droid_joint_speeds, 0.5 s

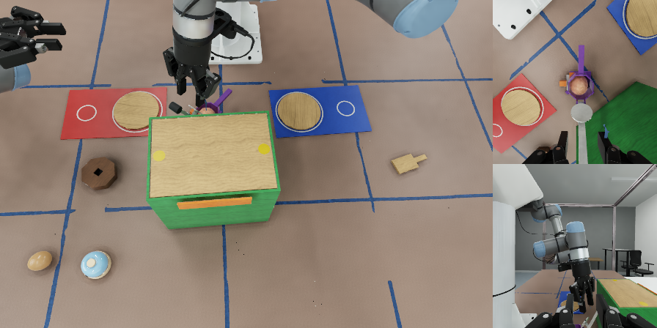R joints 47 -83 87 50 121 34, 350 -310 342, 1 100 0, 100 -1 1, 36. L joints -23 -145 -96 -83 -98 143, 383 -71 193, 16 -13 -98, 63 77 0, 48. Camera 844 2 810, -41 7 -91, 6 100 4

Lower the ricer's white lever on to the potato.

[0.00, 0.00, 0.00, 0.00, 0.00, 0.00, 0.59, -0.03, -0.07, 0.10, -0.02, -0.03, 0.02, 0.91]
